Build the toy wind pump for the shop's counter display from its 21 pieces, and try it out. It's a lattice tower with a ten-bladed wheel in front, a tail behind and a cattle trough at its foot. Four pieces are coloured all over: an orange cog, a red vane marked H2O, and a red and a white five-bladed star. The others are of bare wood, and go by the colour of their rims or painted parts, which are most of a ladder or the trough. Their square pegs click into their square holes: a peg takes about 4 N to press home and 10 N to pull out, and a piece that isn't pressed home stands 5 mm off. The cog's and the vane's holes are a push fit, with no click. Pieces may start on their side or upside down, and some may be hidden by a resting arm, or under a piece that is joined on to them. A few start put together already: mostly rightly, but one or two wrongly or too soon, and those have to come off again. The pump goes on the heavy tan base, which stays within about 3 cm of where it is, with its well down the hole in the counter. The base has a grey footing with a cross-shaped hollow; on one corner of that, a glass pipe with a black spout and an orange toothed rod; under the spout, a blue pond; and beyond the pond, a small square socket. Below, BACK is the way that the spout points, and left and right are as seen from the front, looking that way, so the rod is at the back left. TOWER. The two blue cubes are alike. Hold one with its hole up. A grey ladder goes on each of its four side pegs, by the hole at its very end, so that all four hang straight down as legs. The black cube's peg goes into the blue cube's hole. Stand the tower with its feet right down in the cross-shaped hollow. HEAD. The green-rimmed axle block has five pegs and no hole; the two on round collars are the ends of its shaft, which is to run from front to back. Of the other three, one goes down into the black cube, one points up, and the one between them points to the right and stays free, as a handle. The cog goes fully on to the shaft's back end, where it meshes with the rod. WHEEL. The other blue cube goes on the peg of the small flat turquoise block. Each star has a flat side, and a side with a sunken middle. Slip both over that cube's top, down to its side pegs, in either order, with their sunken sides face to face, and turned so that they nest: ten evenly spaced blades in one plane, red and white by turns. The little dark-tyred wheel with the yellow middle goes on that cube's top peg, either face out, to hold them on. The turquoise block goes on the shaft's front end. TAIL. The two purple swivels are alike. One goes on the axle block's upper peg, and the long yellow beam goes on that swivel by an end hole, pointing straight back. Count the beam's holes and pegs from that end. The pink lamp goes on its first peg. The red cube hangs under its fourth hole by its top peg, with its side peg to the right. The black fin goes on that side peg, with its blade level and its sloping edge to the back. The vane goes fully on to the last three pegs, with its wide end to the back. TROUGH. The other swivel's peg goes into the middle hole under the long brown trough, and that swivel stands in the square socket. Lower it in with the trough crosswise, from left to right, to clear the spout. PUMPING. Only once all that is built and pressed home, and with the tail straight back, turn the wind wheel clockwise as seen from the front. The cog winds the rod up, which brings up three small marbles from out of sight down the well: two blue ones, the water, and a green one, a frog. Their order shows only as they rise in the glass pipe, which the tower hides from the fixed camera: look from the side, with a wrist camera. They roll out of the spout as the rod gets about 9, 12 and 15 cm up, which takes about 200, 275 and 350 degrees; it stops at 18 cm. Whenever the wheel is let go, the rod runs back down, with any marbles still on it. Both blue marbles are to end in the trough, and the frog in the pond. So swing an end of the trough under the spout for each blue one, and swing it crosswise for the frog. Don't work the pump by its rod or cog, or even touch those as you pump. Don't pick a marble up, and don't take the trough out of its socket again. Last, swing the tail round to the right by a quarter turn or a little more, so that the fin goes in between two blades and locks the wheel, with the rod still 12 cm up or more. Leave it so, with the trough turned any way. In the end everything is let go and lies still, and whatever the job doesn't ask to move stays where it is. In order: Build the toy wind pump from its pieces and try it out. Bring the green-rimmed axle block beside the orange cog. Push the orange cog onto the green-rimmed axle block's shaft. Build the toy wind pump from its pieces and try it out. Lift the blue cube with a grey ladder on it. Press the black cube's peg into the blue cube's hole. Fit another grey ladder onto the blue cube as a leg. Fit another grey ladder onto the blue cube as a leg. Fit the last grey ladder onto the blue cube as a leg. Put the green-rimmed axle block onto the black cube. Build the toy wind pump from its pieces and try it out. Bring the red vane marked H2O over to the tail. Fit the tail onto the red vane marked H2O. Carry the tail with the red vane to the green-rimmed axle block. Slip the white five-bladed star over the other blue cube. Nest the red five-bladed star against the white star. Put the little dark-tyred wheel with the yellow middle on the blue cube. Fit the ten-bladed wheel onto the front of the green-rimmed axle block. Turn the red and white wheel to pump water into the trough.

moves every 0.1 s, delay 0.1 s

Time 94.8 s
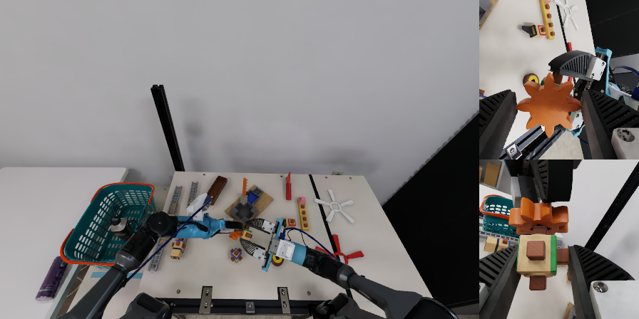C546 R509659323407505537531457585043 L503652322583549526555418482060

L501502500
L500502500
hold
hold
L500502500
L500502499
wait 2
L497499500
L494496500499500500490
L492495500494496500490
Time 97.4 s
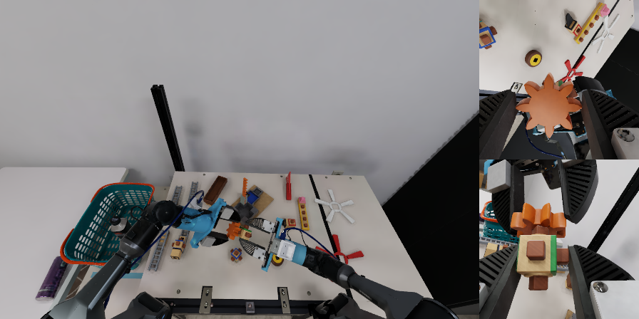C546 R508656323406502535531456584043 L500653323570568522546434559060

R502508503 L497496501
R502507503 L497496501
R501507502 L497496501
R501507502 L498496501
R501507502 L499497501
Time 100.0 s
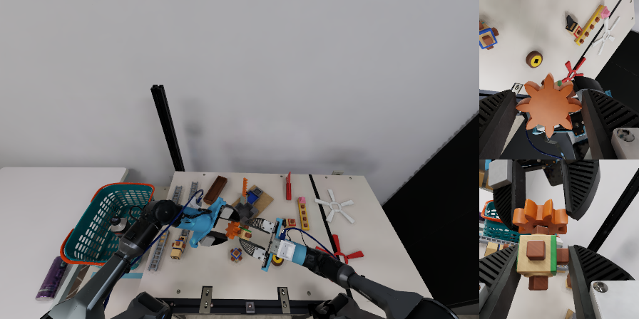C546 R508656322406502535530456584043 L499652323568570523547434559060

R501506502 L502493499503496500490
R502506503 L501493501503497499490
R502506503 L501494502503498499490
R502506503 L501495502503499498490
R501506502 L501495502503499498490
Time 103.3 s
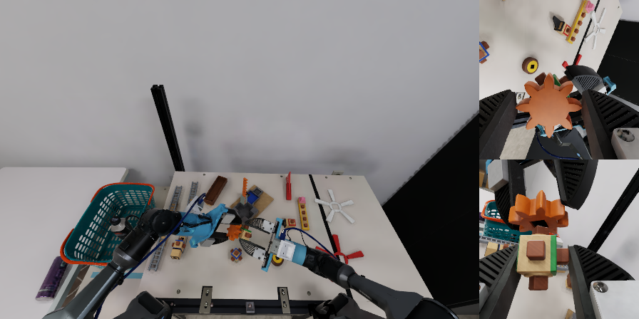C546 R508656322406502535530456584043 L501650321571564529552424538060

R502506502
R501506502
R501506502
R502506502
R502506503
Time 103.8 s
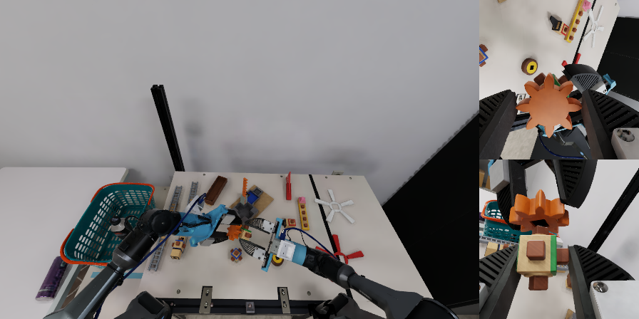C546 R508656322406502535530456584043 L500650322572563530553423536060

R502506503
R502506502
R501506502
R501506502
R501506502
R502506503
R502506503
R502506503
R502506503
R502506503
R501506502
R501506502
R501506502
R502506503
R502506503
R502506503
R502506503
R502506503
R501506502
R501506502 L501501500499499500490
R501506502 L501501500498498500490
R502506503 L501502501498498500490
R502506503 L502503501
R502506503 L503503501
R502506503 L503504501
R502506503 L502506501
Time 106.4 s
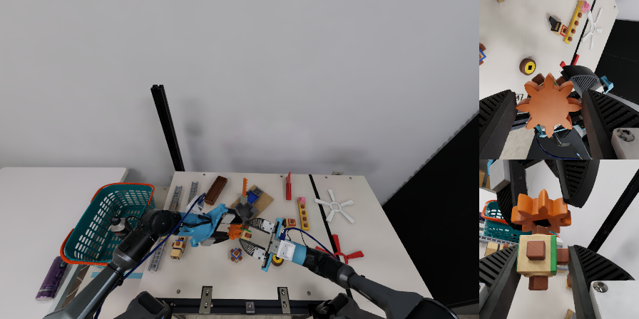C546 R508656322406502535530456584043 L501649322572563530551423538060

R501506502 L502507501
R501506502 L502509500
R501506502 L502509500
R502506503 L502509500
R502506503 L502509501
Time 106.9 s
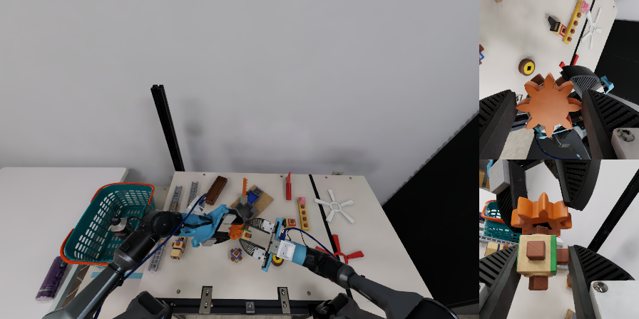C546 R508657322406502535530456584043 L502650322572562531551423538060

R502506503 L502508500
R502505502 L501508500
R501505502 L501507500
R501504502 L501507500
R501504502 L501507499
R502504502 L501507499
R502504502 L502507500
R501504502 L502507499
R501504501 L501507499
R501504501 L501507499
R501504501 L501507499
R501504502 L501506499
R502504502 L501507499
R502504502 L501506499
R501504501 L501506499
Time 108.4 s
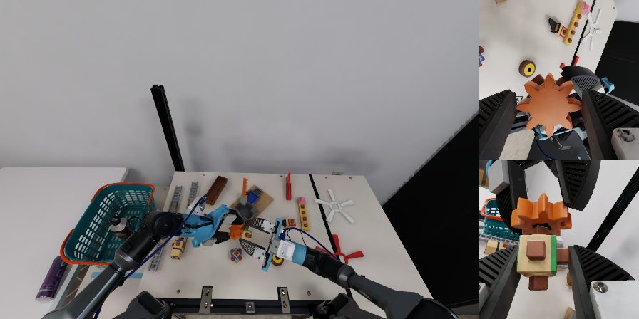C546 R508657323407503535530456584043 L502651322572562531551423538060

R501504501 L501506499
R501503501 L501506499
R501504501 L501506499
R501503501 L501505499
R501503501 L501504499
R501502501 L501503499
L501503498
L501502498
L501502499
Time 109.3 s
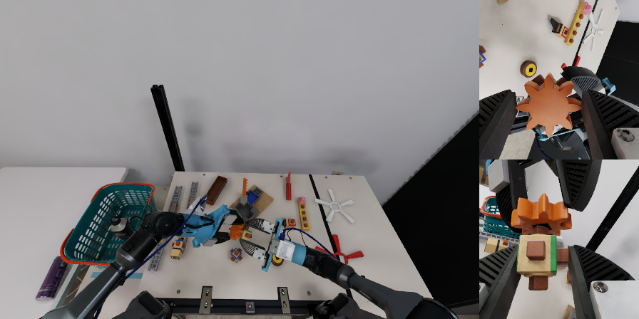C546 R508658323407504536530456584043 L502652323571563531551423538060

hold
L500501499
L499501499
L498501499
L497501500
L496501501
L496501498
L497501495
L497502497
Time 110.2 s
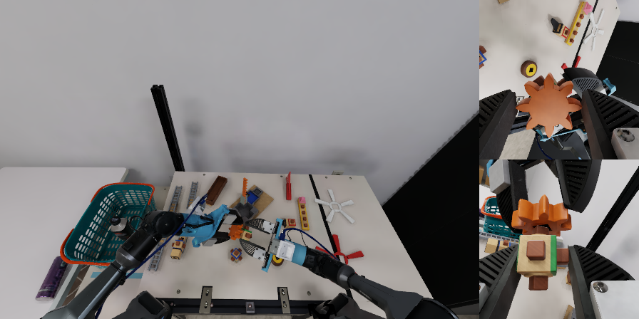C546 R508658323407504536530456584043 L502652323571563531551423538060

L496502500
L496501498
L497501495
L497501496
L496501498
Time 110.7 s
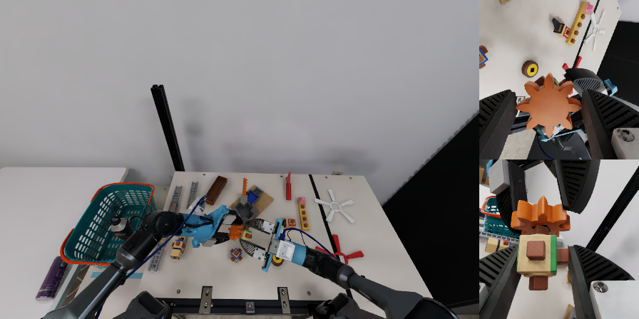C546 R508658323407505536530456585043 L501653323571564530552424539060

L497499498
L498498498
L499498497
L500499498
L500498498
L500498498
L499498498
L499498498
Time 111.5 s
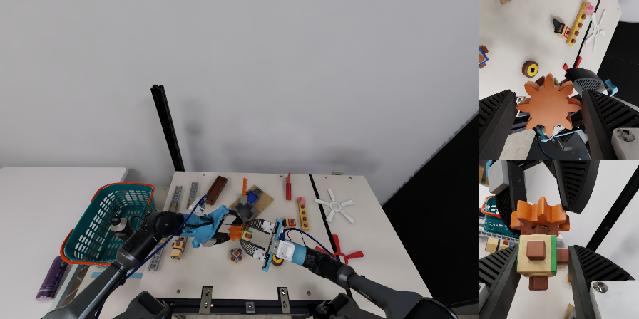C546 R508658323407505536530456585043 L501653323571564530551424539060

L500498498
L499498498
L499498498
L500498498
L500498498
L499498498
L499498498
L499499498
L499498498
L499499498
L499499498
L499498498
L499498498
L499499498
L499499498
L499498498
L499499498
L499499498
L499498498
L499499498
L499499498
L499498498
L499497498
L499496497
L499495496
L499495498
L500495499
L499496500
L498497501
L497498500
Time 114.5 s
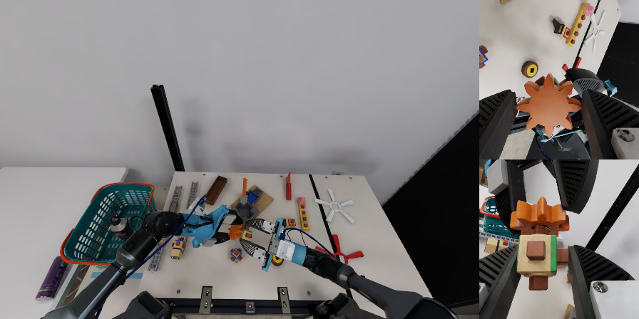C546 R508658323407504536531456585043 L501652323571564531551424539060

L497500499
L497500497
L497500495
L498499494
L499498493
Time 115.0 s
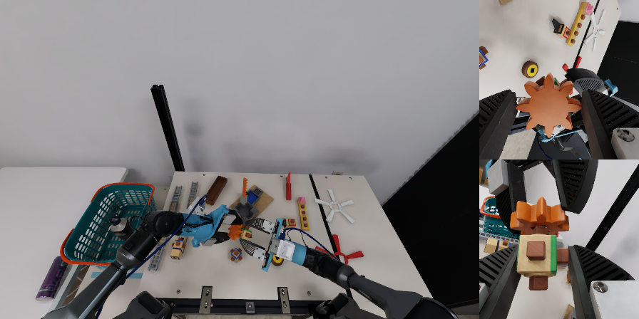C546 R508658323407504536531456585043 L501653323571563530552424539060

L499496495
L500495496
L501495498
L501494500
L500496499
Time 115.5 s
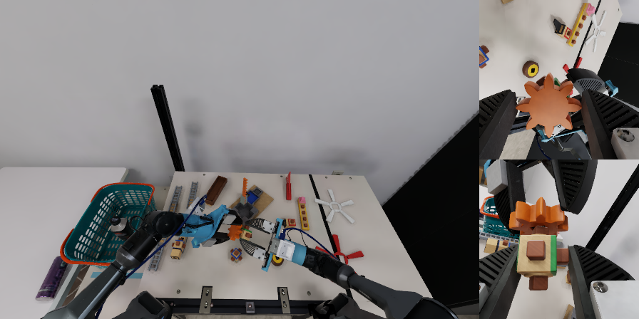C546 R508658323407504536531456585043 L501653323571564530552424540060

L499498498
L499498498
L499498498
L499498498
L499498498
L500498498
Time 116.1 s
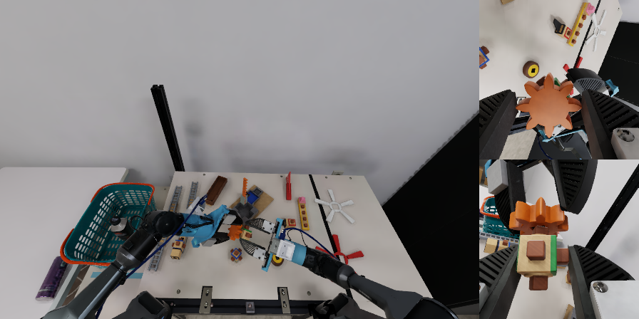C546 R508658323407504536531456585043 L501653323571564530552424539060

L500498498
L499498498
L499498498
L500498498
L500498498
L499498498
L499498498
L500498498
L500498498
L499498498
L499498498
L500498498
L500498498
L500498498
L499498498
L499498498
L500498498
L500498498
L500498498
L500498498
L500498499
L501498499
L502498498
L502498497
L502498499
L502497502
L502497501
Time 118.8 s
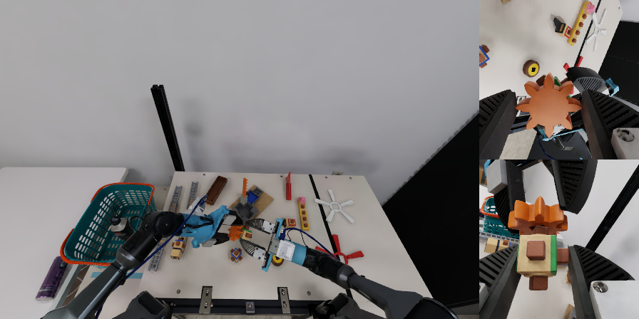C546 R508658323407504536531456585043 L501653322571564530552424539060

L503496498
L503496501
L503496503
L503495503
L503495502
L502496502
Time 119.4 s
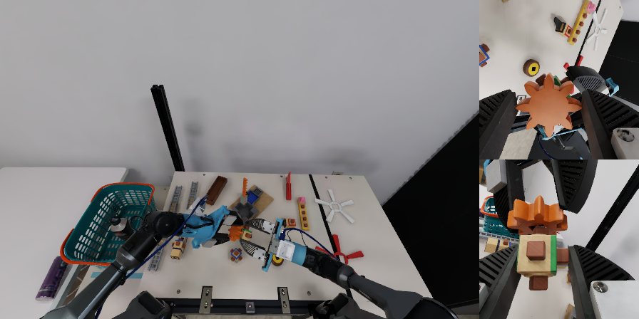C546 R508658323407504536531456585043 L502652322571564530552424539060

L501498502
L501498502
L500499502
L500499502
L501499502
L501499502
L500499502
L500499502
L500499502
L500499502
L500499502
L501499502
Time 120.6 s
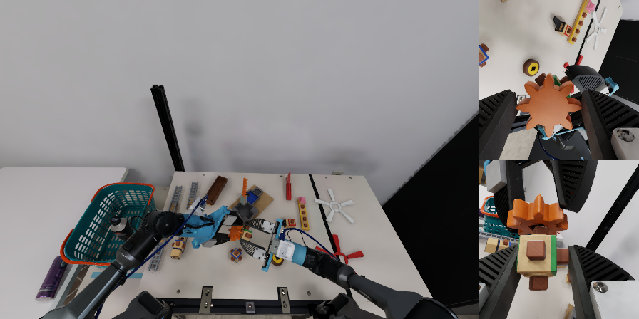C546 R508658323407504536531456585043 L502652322571564530552424539060

L501499502
L500499502
L500499502
L501499502
hold
hold
L500499502
L500499502
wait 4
L496496500
L492494499
L490492499
L490490498
L493491499501502499490
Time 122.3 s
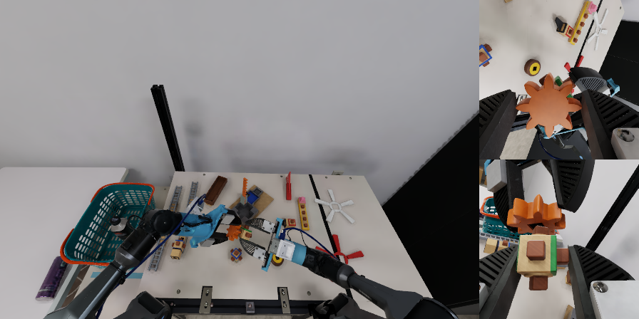C546 R508658323407504536531456584043 L499652323571565529552425540060

L496493500501502498490
L499494500
L500495499
L499497499
L499497499
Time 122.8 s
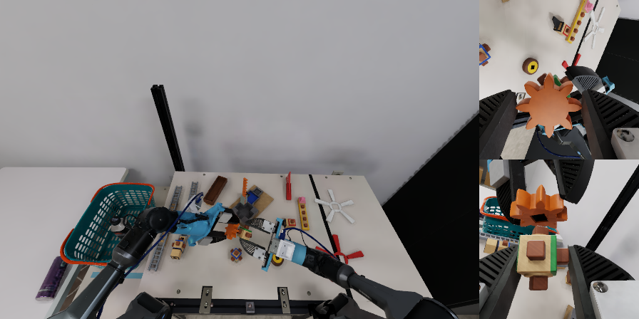C546 R508658323407504536531456584043 L499650323572563528551424540060

L499497499
L499497499
L499497499
L499497499
L499497500
L499497500
L499498499
L499498499
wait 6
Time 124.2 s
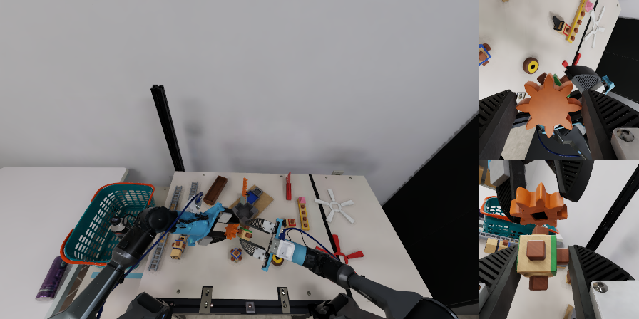C546 R508658323407504536531456584043 L498650323572563528551424539060

hold
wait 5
L501501501495496500490
L502502501490493500490
L504504501487490500490
L506508500485490500490
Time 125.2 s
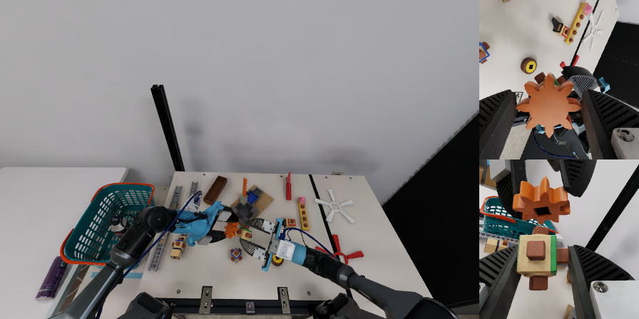C546 R508658323407504536531456584043 L498649323571564529548426547060

L506510501488493500490
L505509502492496501490
L504507502496498501490
L503506502
L502505502
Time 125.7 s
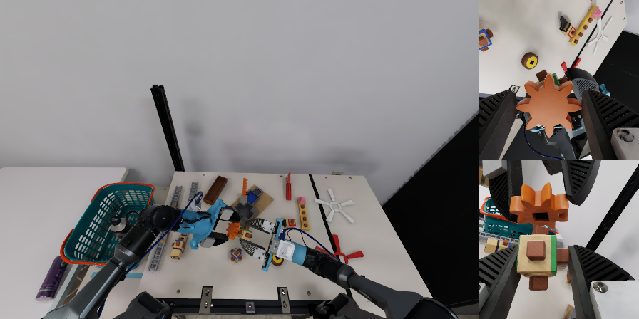C546 R508658323407504536531456584043 L499650322569567527545430556060

L502505502
L502505503
L502505503
L502505503
L502505503
L502505503
L502504503
L501503502
L500502501
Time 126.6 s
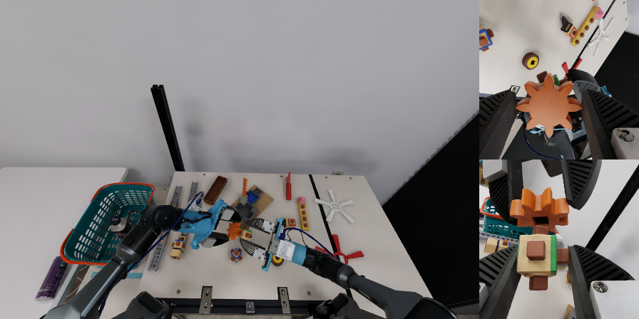C546 R508658323407504536531456584043 L500651323569567527545431557060

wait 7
L500502500501501500490
L500502499502502500490
L501502499
L502502499
L503501499
L504501499
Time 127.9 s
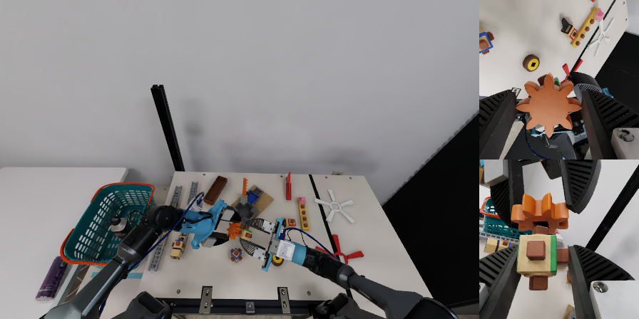C546 R508658323407504536531456584043 L500652323569567527546431555060

L504502499
L504502498
L504503498
L503504499
L502504500
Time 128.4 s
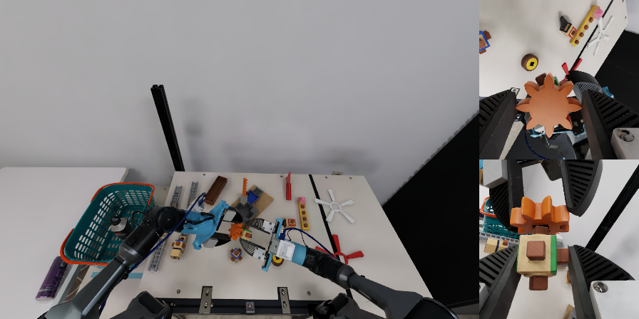C546 R508658323407504536531456585043 L501653323569567527546430554060

L503504499
L503505499
R499498500 L503505499
R499497500 L503504499
R499496499 L503504498
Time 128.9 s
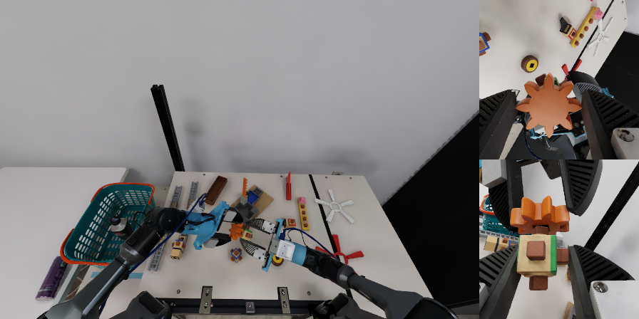C546 R509659323407505537531456585043 L502653324569567528546430554060

R499496499 L502503498
R499496499 L502503498
R499496499 L502503497
R499496499 L503503497
R499496499 L503503498
R499496499 L502503497
R499496499 L502503497
R499496499 L502503497
R499496499 L502503497
R498496499 L502503497
R498496498 L502503498
R498496498 L502503497
R498495499 L502502497
R498495499 L502502497
R498495498 L502502498
R498495499 L502502498
R498495499 L502502497
R498495498 L502502497
R498495498 L502502497
R498495499 L502501497
R498494499 L502501497
R498494499 L502501498
R498494499 L500501498
R498494499 L499500498
R498494499 L497501498
R498494499 L496501498
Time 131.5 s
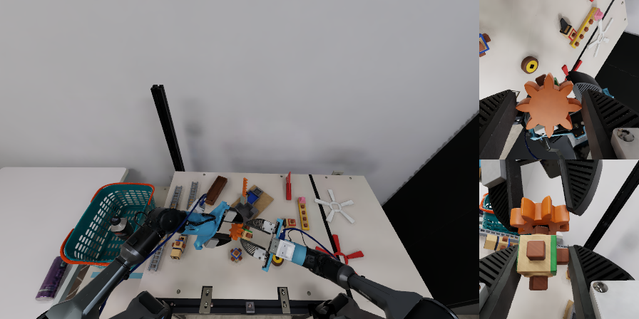C546 R509660324407506537531457585043 L502654324569566528546429554060

R498495499 L496501496
R498496498 L497500495
R499496498 L498499496
R499496498 L499498496
R499496498 L499498497
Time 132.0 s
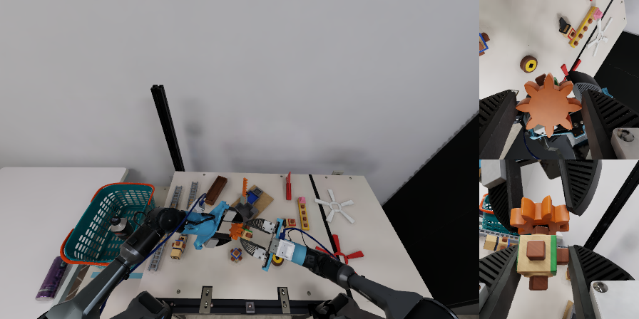C546 R509659324407506537531457585043 L502654324570566528545429555060

R499496498 L500498499
R499496498 L499498500
R499496499 L498499501
R499496499 L497501501
R499497499 L496502500
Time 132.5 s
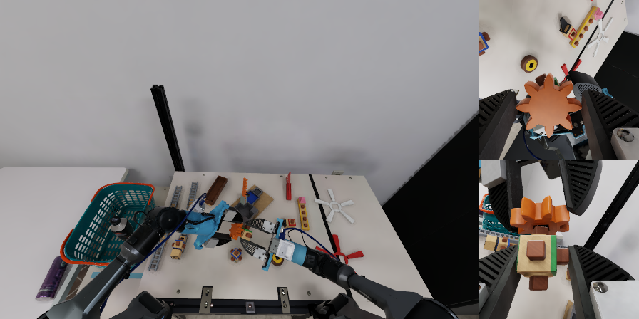C546 R509659324407506537531457585043 L502654324570566528545430555060

R499497499 L496503498
R499497499 L496503496
R499497498 L497502495
R499497499 L498501494
R499497499 L499501497
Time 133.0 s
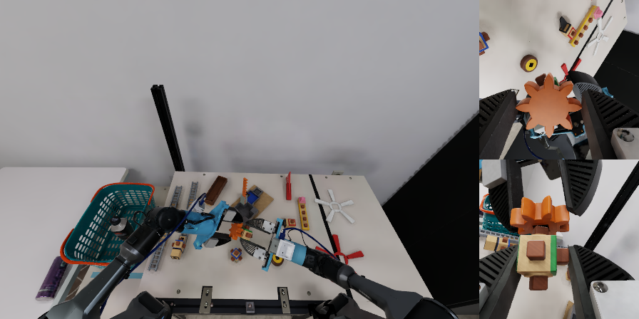C546 R509659324407506537531457585043 L502654324570566528545429555060

R499497499 L500502499
R499497499 L500502499
R499497499 L500501498
R499497499 L500501498
R499497499
R499497499
R499497499
R499497499
R499497499
R499497499 L499500499
R499497499 L498500499
R499497499 L497500498
R499497499 L495500497
R500497499 L496499496
R500497499 L497499496
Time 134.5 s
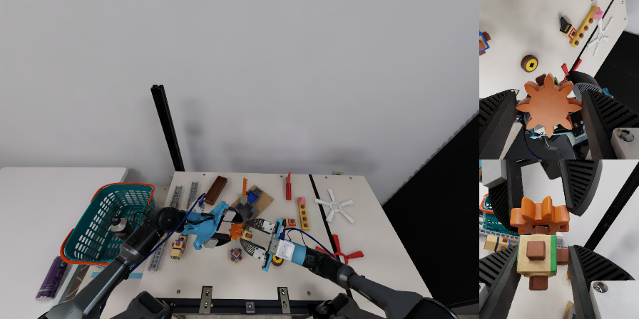C546 R509659323407506537531457585043 L501654323570566527545430555060

R500497500 L498498497
R500498500 L499497498
R500498500 L499497500
R500498500 L499497501
L498499502
L497501503
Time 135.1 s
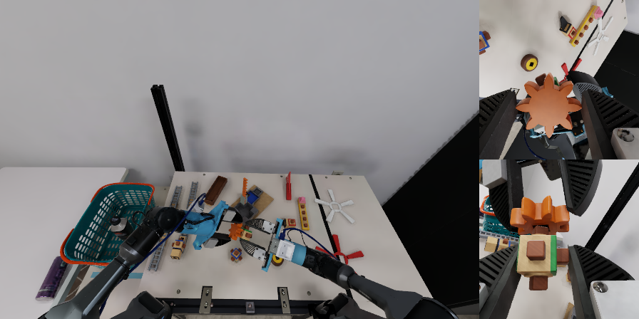C546 R509659323407505536531457585043 L501653323570566527545430555060

L496502502
L495503500
L496504498
L496504496
L497502496
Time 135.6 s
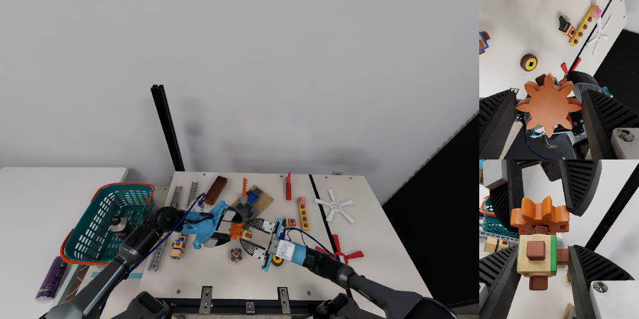C546 R508658323407505536531456585043 L501653323570566527545429554060

L498501496
L499502498
L500503500
L500502500
L500502500
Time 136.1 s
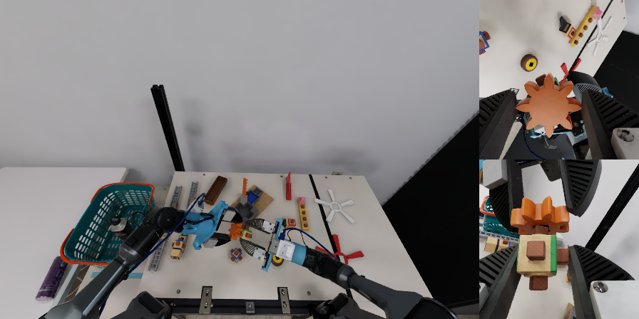C546 R509658323407505536531456585043 L501653323570566528545429555060

L500502500
L500502499
L499502499
L499502499
L499502499
L499502499
L499501499
L498500499
L497499497
L497498496
L498497497
L498496498
L498497499
L498498501
R501502501 L497500502
R500502501 L496501503
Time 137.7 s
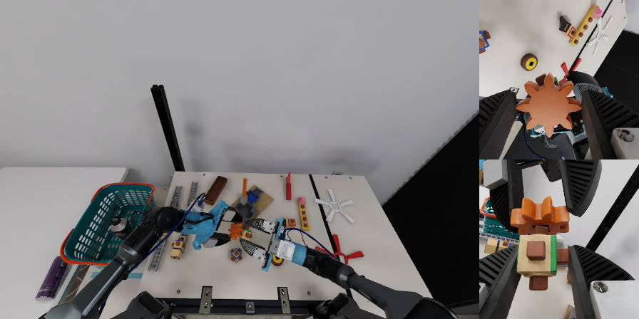C546 R508658323407504536531456585043 L501652323570566527545430555060

R500502501 L496502501
R501502501 L496503499
R501502501 L497502497
R501502501 L497502496
R501502501 L497501496
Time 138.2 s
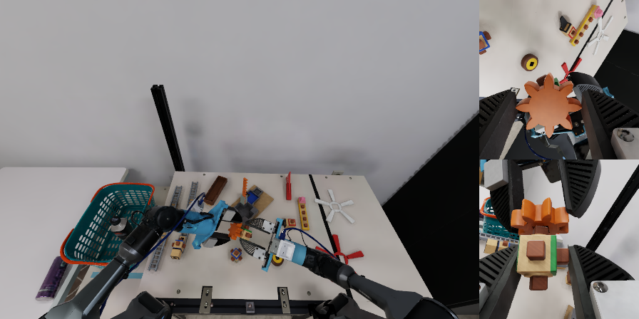C546 R508658323407504536531456584043 L501653323570566527546430555060

R501502501 L498499496
R501502501 L499498497
R500502501 L500496498
L500498499
L500501500
hold
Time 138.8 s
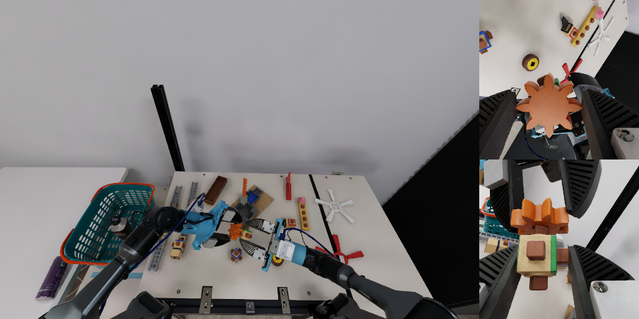C546 R508658323407504536530456585043 L501653323569567527546430555060

hold
hold
hold
hold
hold
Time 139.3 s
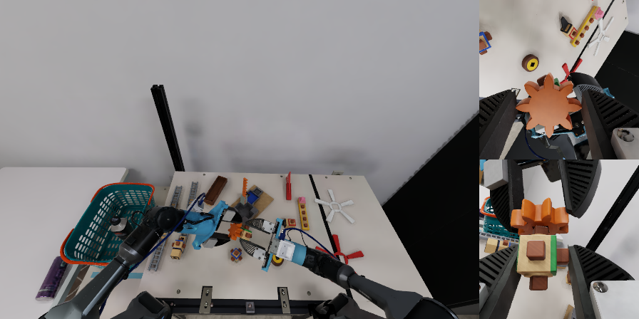C546 R508658323407504536531456585043 L501653323569567527546430555060

hold
L496497499
L492494499
L490492499
L489490499
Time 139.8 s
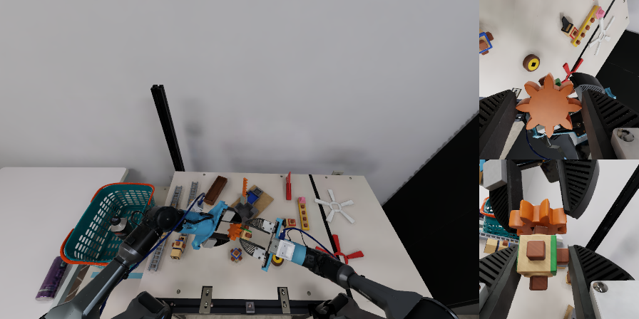C546 R508657323407504536531456584043 L500654323569568526547431555060

R501503500 L493488499
R501504499 L497486500502499498490
R501505499 L499486501503499498490
R501505499 L499486502503498498490
R501505500 L498486502503498498490
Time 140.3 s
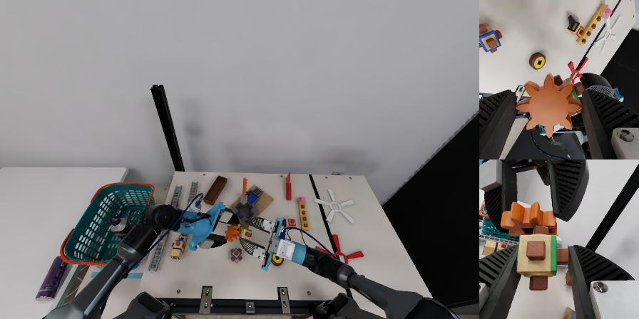C546 R508657323407503536531456584043 L498654322569569524548433556060

R501505499 L498486503503498498490
R501505499 L498486503503498498490
R501505500 L498486503503498498490
R501505500 L498486503503498498490
R501505499 L498487503503498498490
R501505499 L498487502503498498490
R501505499 L498489501503499498490
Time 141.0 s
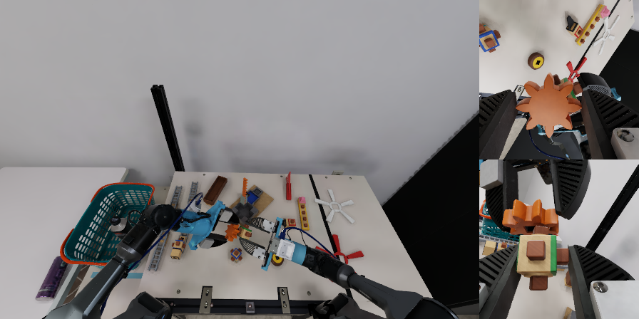C546 R508657323407503536531456584043 L499653322569568525547432556060

R501505500 L498490501502499499490
R501505499 L498491501
R501505499 L498491501
R501505500 L498492501
R501505500 L498492502
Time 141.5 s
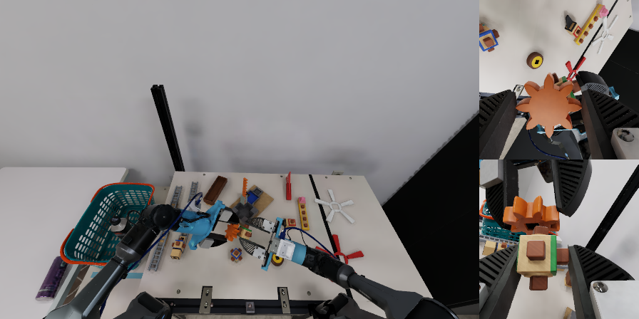C546 R508657323407503536531456584043 L499652322569568525547432556060

R501505500 L498492502
R501505499 L498493502
R501505499 L498493502
R501505499 L498493502
R501505500 L498493502
R501505500 L498493501
R501505499 L498493502
R501505499 L498494501
R501505499 L498495501
R501505499 L498495501
R501505499 L499495501497496499490
R501505499 L500495501493492499490
R501505499 L501496501487488500490
R501505499 L501498502483486501490
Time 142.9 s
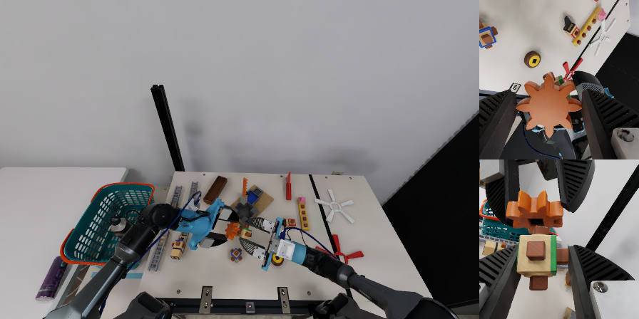C546 R508657323407503536531456584043 L498651323568569526542435563060

R500505499 L502500501481486501490
R500505499 L502501501481486502490
R501504499 L502501501485489502490
R501504499 L501501501489491501490
R500504499 L500501501494495501490
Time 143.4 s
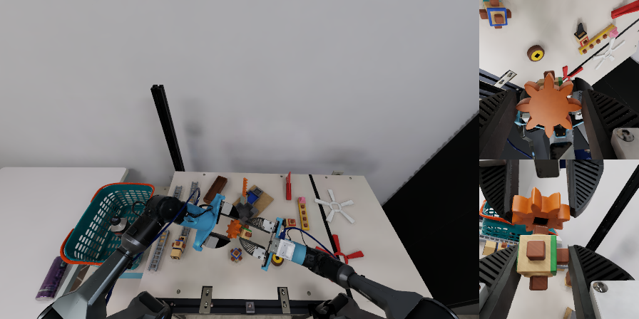C546 R508657323407503536531456584043 L499651323563575521530453583060

R500504499 L500501501497498501490
R501504499
R501504500
R501504500
R500504499
R500503499
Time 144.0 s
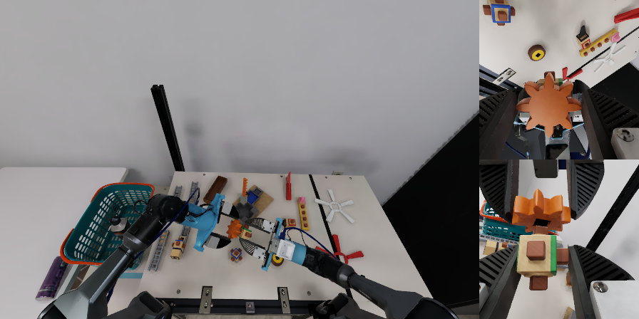C546 R508657323407503536531456584043 L499651323562576520529454584060

R501504500
R501504500
R500503499
R500503500
R501504500
R501503500
R500503499
R501503500
R500503500
R500503500
R501503500
R501503500
R500503500
R500503500
R501503500
R501503500
R500503500
R500503500
R501503500 L501501499498498500490
R501503500 L501501498495496500490
R500503500 L501501499495496500490
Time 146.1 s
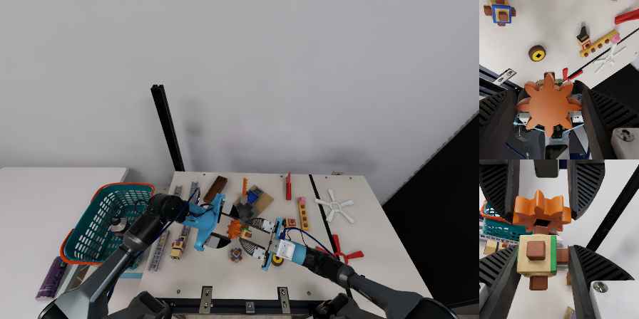C546 R508657323407503536531456584043 L499652323561577520527456586060

R501503500 L501501499497497500490
R501503500
R500503500
R500503500
R501503500
